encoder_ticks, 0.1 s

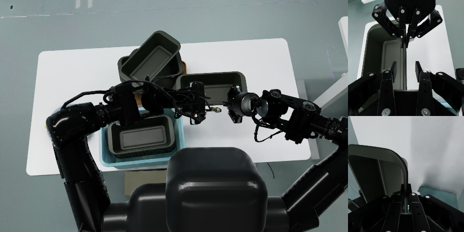R joints 93 -52 -2 110 42 -44 -33, 383 -160 247, 38 27 -88, -92 1 -40, 8. L joints -111 18 14 -88 92 -25 -17, 367 -81 294, 21 -61 -76, -96 1 -28, 38. Camera 6 41 1227, 33 -1 -94, -5 -100 -1
3106,1459,2029,3301,2528,1546,1672,8,788,2254,2204,1041,3096,1766,1853,38

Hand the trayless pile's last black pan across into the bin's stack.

3106,1456,2025,3303,2535,1547,1675,0,788,2254,2204,1041,3096,1766,1853,38
